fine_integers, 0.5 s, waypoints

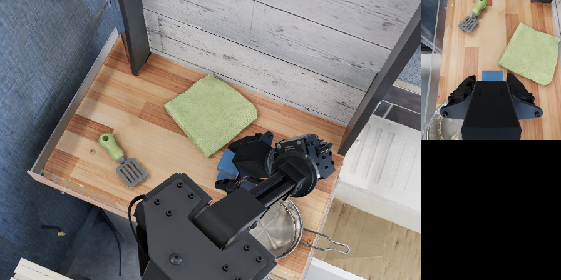R 293 -4 47, -4 57 -82, 100 5 -2, 49. Camera 65 -77 770, 32 16 -93, 44 -90 0
29256,-443,4747,-18235,-19023,-5508,4855

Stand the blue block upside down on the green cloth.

29352,-495,4809,-18191,-19048,-5542,602
